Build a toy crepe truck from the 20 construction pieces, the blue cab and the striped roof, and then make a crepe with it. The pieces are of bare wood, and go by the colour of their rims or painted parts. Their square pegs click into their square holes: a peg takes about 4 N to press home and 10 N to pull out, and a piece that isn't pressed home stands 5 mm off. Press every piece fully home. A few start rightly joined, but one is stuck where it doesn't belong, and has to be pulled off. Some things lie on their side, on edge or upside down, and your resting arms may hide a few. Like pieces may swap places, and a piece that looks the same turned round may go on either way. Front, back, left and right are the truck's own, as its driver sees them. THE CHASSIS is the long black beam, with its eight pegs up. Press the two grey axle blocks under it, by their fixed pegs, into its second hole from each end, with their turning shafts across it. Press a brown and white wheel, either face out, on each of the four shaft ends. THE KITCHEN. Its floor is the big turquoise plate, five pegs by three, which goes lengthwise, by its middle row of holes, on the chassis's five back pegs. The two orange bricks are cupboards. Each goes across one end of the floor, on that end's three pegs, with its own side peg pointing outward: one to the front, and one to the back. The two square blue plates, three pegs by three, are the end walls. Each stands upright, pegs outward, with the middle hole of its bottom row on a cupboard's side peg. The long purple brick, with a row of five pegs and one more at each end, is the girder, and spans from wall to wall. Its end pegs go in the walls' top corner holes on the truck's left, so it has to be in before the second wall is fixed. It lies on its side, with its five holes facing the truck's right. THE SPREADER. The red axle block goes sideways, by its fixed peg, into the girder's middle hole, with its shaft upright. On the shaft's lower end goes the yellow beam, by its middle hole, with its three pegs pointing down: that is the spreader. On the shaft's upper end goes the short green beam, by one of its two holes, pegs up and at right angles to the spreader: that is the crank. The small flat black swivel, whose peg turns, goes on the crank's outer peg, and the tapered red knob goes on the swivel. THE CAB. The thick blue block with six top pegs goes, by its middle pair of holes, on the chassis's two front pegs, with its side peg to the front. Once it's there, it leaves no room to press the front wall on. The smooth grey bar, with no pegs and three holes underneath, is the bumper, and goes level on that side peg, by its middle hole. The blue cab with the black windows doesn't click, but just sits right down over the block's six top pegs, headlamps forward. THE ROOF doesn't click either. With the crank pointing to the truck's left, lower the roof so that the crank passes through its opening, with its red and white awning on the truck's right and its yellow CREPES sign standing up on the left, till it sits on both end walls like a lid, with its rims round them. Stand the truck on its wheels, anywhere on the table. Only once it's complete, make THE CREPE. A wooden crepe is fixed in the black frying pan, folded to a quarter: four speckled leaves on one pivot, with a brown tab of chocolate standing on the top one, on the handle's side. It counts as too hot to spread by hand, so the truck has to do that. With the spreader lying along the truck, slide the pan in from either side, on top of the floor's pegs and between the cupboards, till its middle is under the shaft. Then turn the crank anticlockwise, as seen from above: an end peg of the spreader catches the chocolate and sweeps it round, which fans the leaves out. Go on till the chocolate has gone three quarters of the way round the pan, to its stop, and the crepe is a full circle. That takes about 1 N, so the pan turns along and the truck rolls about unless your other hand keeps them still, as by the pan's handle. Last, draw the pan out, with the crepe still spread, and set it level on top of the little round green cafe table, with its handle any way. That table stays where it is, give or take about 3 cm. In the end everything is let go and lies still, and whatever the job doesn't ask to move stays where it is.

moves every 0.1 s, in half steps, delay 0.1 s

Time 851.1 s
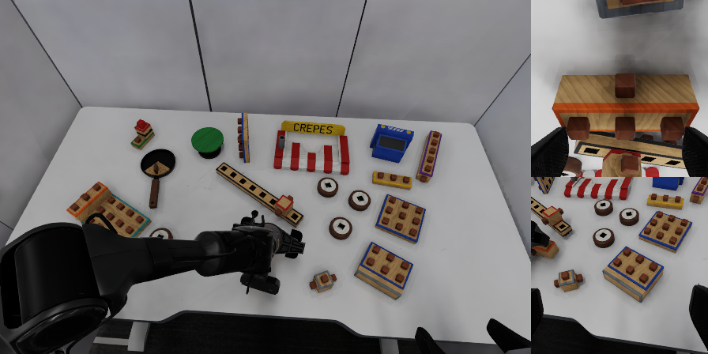C556 R563619268487552584599506512099 L504668320516587547406499533077

L494512502
L494512500
L494512500
L496512500
L494512498
L494512498
L494512498
L496512498
L494512498
L494512498
L494512498
L494502498
L492490501
L486478501498496502490
L480466501498494502490
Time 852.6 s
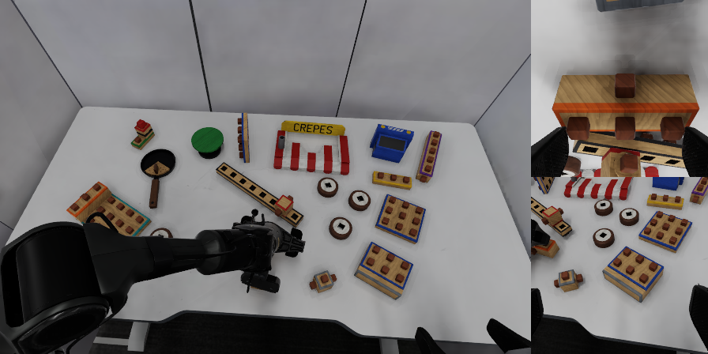C556 R563619268487552584599506512099 L504668320516587547406499533077

L466452503498486502490
L452440504500480502490
L436434505502472500490
L424436504502466500490
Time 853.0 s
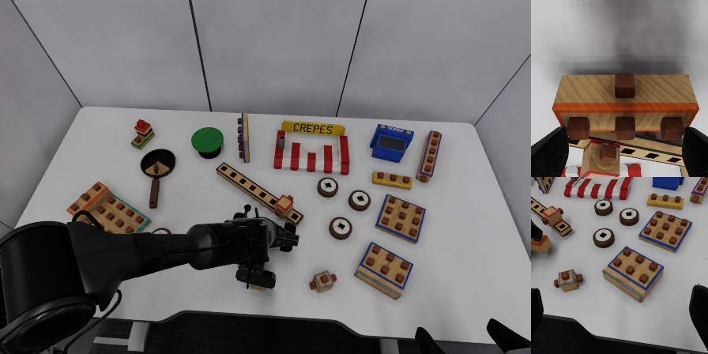C556 R563619268487552584599506512099 L499664321511588546403498526077

L438452501502472500490
L434458499502470498490
L426458500502466498490
L428460499502468498490
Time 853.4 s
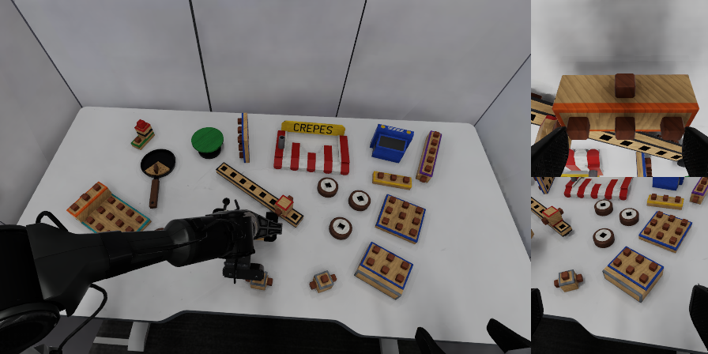C556 R563619268487552584599506512099 L489659323503588548401498511077

L420462502502464498490
L416466500502462498490
L426472500502466498490
L422472498502466498490
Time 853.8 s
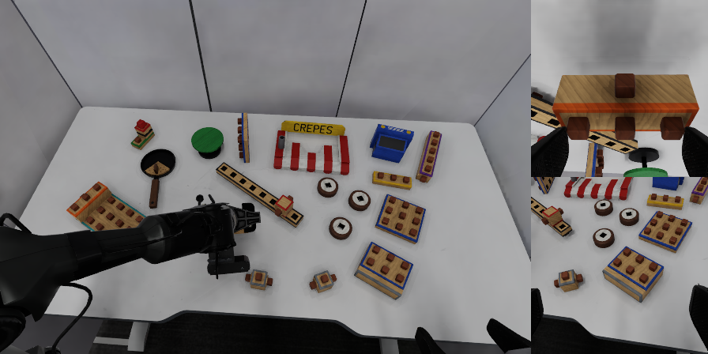C556 R563619268487552584599506512099 L476656324494587548400498492077

L418474498502464498490
L426474498502466498490
L422474498502464498490
L418474498502462498490
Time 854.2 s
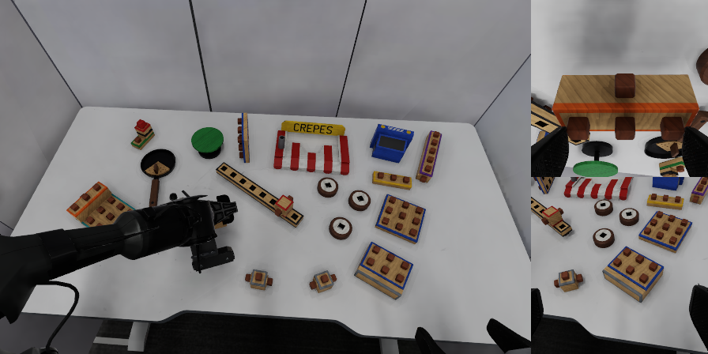C556 R563619268487552584599506512099 L465654325485587547404498474077

L426476498502468498490
L423476496502466500490
L417478496500464500490
L427478493500466500490
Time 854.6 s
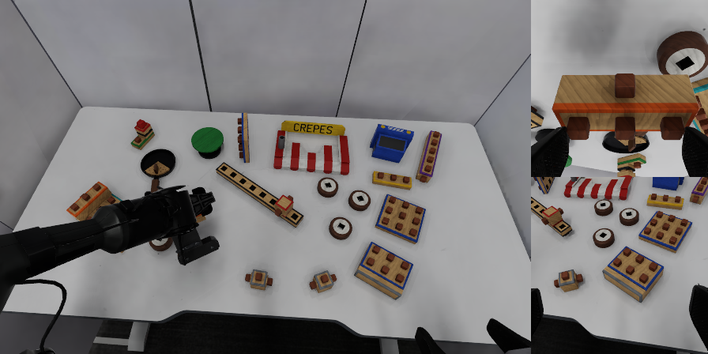C556 R563619268487552584599506512099 L452653327477587543410498456077

L423484494502464500490
L419488494502462498490
L429490495502468498490
L425492496502466500490
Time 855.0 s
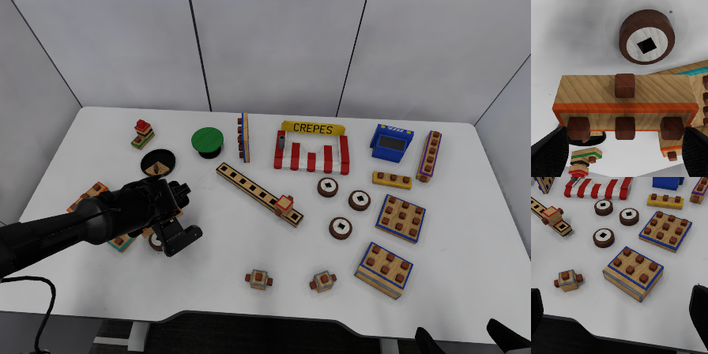C556 R563619268487552584599506512099 L440653328469587538420498440077

L427496495502466500490
L443494494502474500490
L449498492502478500490
L455502491500480500490
